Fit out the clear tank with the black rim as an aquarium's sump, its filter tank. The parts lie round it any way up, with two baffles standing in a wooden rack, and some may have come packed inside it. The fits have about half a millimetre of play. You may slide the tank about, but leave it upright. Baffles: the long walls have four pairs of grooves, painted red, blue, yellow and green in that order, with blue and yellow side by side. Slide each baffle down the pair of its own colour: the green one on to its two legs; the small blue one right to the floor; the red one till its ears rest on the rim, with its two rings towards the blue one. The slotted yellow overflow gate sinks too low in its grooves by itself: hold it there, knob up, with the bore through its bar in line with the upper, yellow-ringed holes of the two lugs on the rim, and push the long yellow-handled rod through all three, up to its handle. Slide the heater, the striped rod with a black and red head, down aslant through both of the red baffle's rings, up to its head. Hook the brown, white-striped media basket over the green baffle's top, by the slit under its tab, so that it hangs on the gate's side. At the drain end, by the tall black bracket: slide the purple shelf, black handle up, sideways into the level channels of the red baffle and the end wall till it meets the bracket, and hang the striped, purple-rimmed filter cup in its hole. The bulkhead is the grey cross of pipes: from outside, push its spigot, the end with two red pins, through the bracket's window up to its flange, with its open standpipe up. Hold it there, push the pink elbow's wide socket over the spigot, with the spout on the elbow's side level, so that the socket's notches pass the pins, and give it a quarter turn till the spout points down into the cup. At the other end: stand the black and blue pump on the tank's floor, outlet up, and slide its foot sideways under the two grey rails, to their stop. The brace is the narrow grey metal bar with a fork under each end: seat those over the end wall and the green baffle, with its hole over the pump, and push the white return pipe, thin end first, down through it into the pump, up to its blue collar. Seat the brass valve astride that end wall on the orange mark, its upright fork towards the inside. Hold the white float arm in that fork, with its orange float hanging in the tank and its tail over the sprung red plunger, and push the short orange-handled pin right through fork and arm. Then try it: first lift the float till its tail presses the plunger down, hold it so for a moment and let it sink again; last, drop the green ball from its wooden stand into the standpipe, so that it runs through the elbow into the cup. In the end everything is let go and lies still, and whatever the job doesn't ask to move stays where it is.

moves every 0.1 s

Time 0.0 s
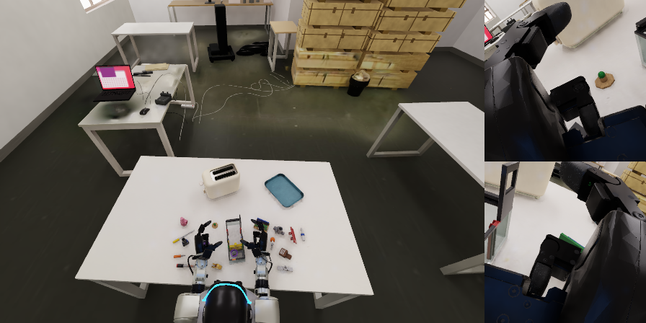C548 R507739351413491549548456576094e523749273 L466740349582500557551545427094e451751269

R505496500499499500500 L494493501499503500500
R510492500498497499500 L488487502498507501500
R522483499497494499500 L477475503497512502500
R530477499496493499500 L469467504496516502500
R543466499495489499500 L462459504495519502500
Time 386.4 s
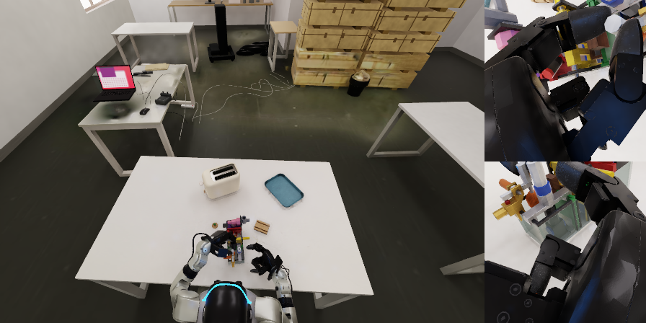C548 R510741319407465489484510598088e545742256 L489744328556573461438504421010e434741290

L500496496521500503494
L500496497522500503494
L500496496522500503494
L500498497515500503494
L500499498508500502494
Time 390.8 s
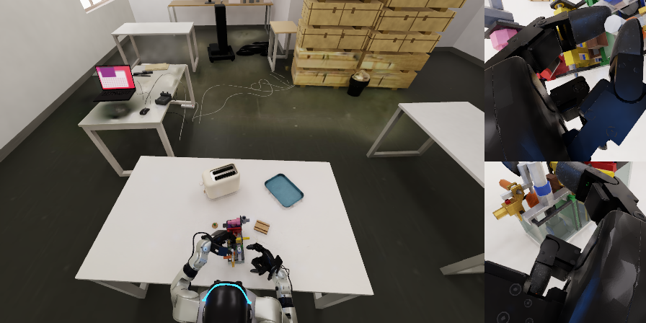C548 R510741319407465489484510598088e545742256 L488744328554571455438498422012e434741291

L501500498498501500516
L502499501500499499512
L502499501500499499509
L502499501500499499507
L501499502500499499506
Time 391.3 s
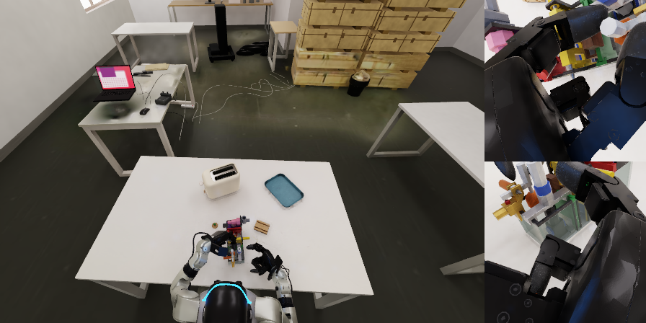C548 R510741319407465489484510598088e546742256 L488745327554571454437497422020e434741291

L501498502500499498506
L502499501500500499506
L502499502500499499506
L502499502500499499506
L501498502500499499505
L502498502500499499505
L502499501500500499505
L502499501500499499505
L502498502500499499505
L502498502500499499505
L502498502500500499505
L502498502500500499505
L501499502500499499505
L501499502500499499505
L502498502500499499505
L502499501500499499505
L502499501500499499505
R505491504502502498500 L496489505500500499505
R510483508503503497500 L490479509500500500505
R514474512505504496500 L479479521
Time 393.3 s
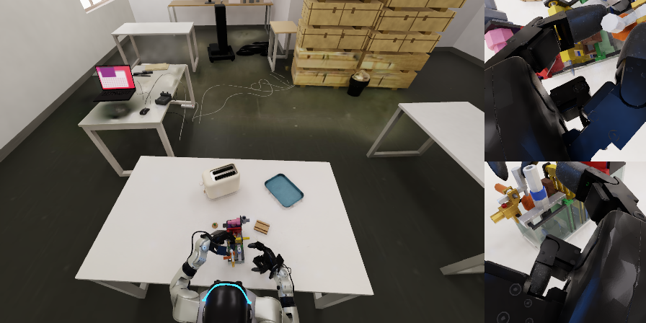C548 R512738320406468490487509599088e547742257 L486743328552571451436494423021e433739293

R515471514506505496500 L472482533503498499500
R513475512505504497500 L464496542508498504500
R511480510504504498500 L461504547514498510500
R507488506502502499500 L461514548520499516505
R504493503 L463518548523499521505
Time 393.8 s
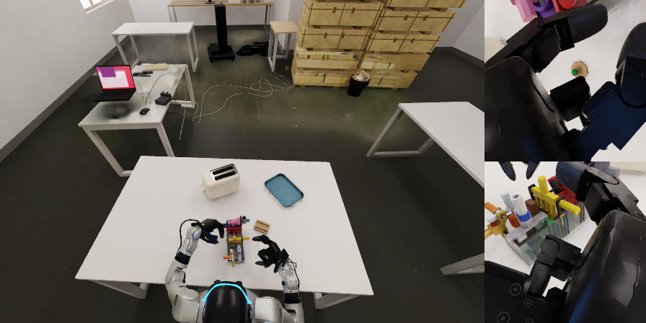C548 R516730324404473492491504600088e551740261 L470747344540583461438493422021e429733297

R502497501 L470519546523499522505
R501497501 L477516546522499520505
R501497501 L485513544520499517505
R502498501 L491510541518499515505
R501498501 L497506535515499511507
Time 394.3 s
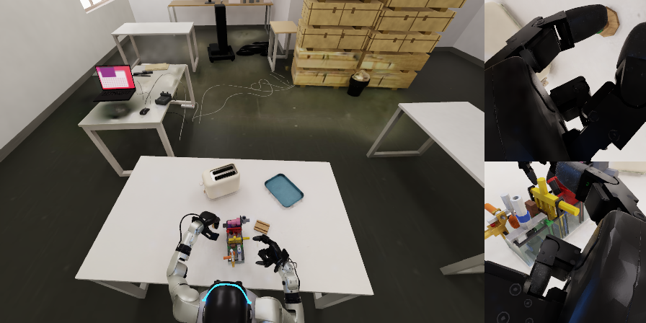C548 R516729324404473493491504600088e551740261 L462758360512598484440494421022e431728303

L499503531513499509507
L500498525511499505507
L502495520509500503506
L503491517508500501506
L504490516507500501506
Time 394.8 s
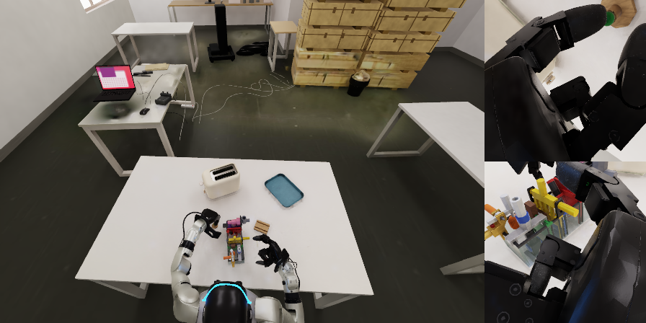C548 R516729325404473493491503600088e551740261 L460762366502600491440494420024e435727306

L504490515507500500506
L504490515508500500506
L505488513507500499505
L505487512506500498505
L506486510505500498505
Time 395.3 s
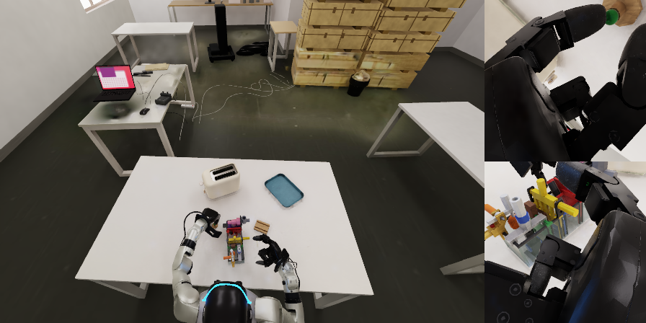C548 R516729325404473493491503600088e551740261 L460763368499600493441494420024e436726308

L506486510505500498505
L506486509505501498505
L506486509505501497505
L504489507505500497505
L502493505503500498505
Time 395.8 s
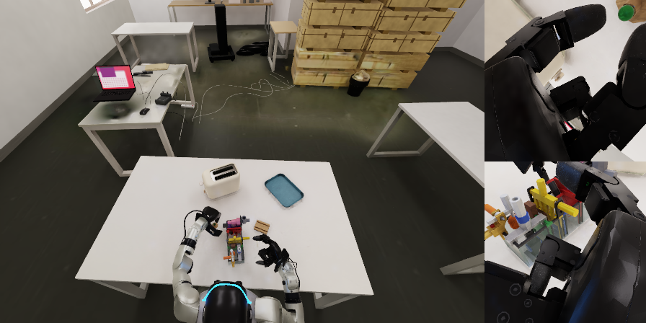C548 R516729325404473493491503600088e551740261 L461761369500600497440498420024e437725308

L502495503502500499505
L501498501501500500505
L500500500500500500505
L500500500500500500505
L500501499500500500505
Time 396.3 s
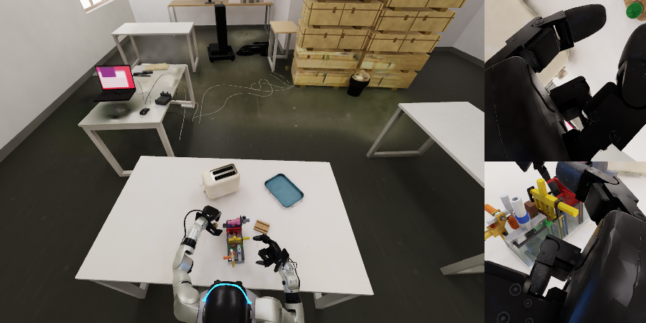C548 R516729325404473493491503600088e551740261 L461760370501600498440499420024e437725308

L500500500500500500505
L500500500500500500505
L499501500499500500505
L500501500500500500505
L500500500500500500505
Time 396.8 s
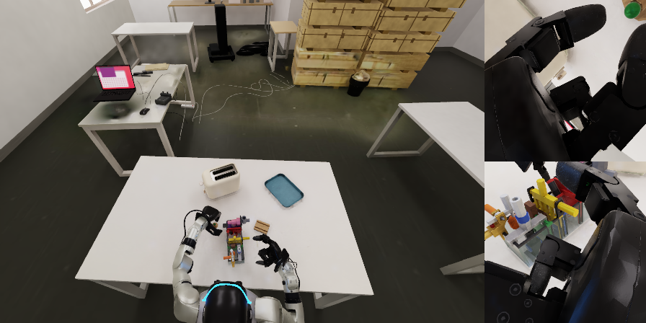C548 R516729325404473493491503600088e551740261 L461760370501600497440498420024e437725308

L500505500500500500505
L500510500500500500505
L498513500500500500505
L498512499500500501505
L499511499499500501505
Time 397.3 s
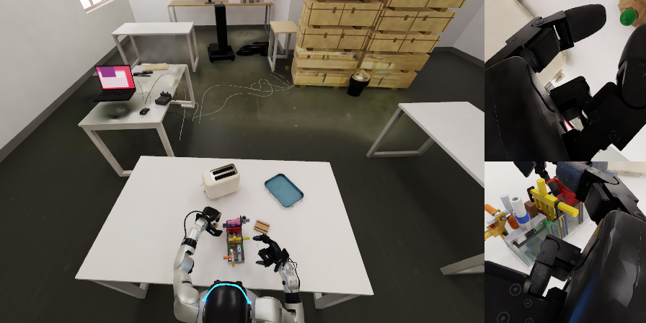C548 R516729325404473493491503600088e551740261 L461763370502600499440500420024e438726309

L499511499499500501505
L499512498499500501505
L499510499500500501505
L500506499500501500505
L499505498499500501505
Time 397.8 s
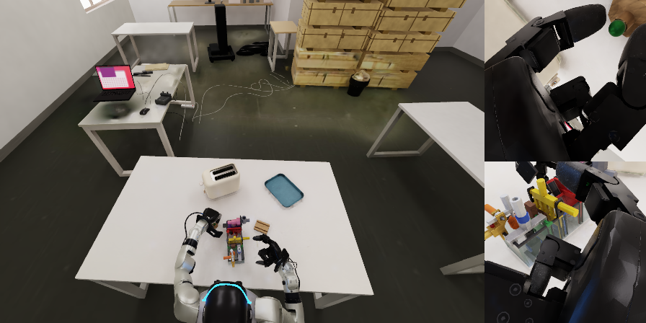C548 R516729325404473493491503600088e551740261 L461766370502600498441500420024e439726309

L499503499499500501473
L499502499500500501473
L500503499499501501483
L500502499500501500493
L499502499499500500494
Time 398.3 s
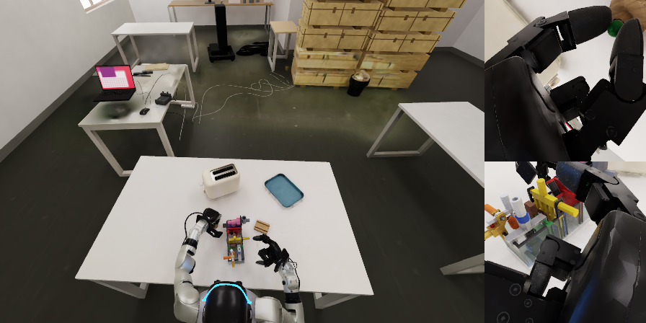C548 R516729325404473493491503600088e551740261 L461766370501600499440500420010e439726309

L499501499499500500494
L499502499
hold
hold
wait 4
R502499510500504501500 L500497499
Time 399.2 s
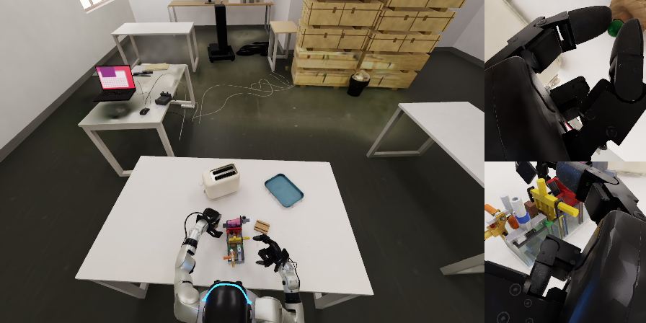C548 R516729325404473493492503600088e551740262 L461766370501600498440499420010e439726309

R503497521500508503500 L500492500
R505495536500513506500 L502484500
R507496544498516508500 L506476501
R507496547498518508500 L512464502503501498494
R507498546497518507500 L516456502503501498494
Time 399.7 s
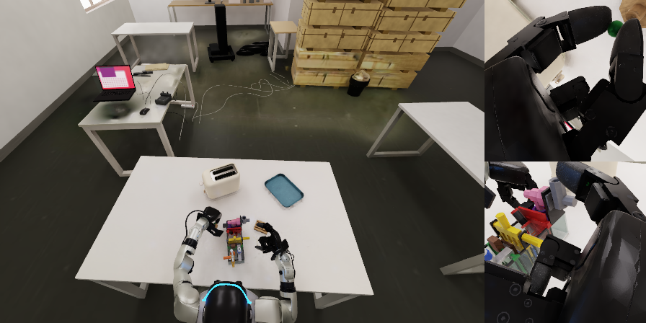C548 R519725341408464512513502599088e546743272 L463760369499600495440496420010e438725309

R506500540498515505500 L524448502503501498494
R505500534498512504500 L531440502503502497494
R503501525498509503500 L537444500504505497494
R501501519499507503500 L539451498503507497494
R500501515499505502500 L542457497503508498494
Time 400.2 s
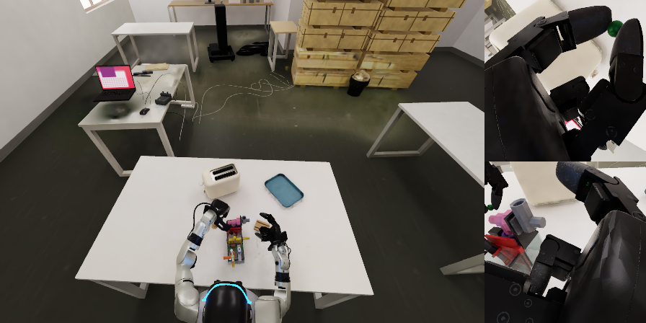C548 R521724354413458528528505596088e542744280 L476740368499600497436497424010e442720313

R500500513500504501500 L542459497502509498494
R499500508 L544464495502512498494
R498500504 L542469494502512499494
R497500501 L539481495502512499494
R496499501 L536490496502511499494
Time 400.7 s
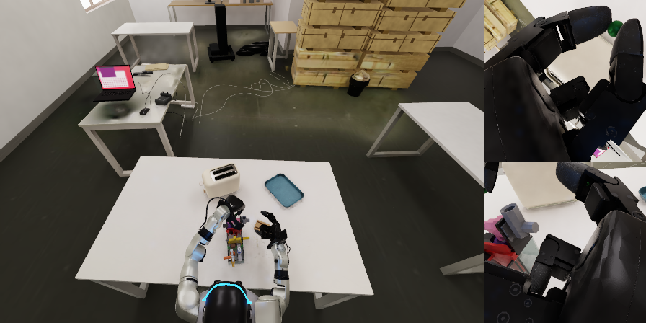C548 R522725356415458531531506595088e541743282 L494728366499600498424498435010e451713317

R496499501 L528499497502508499494
R496499501 L521500499502505499494
R497499501 L517500500503504498494
L515499500503503498494
L509496501503502499494
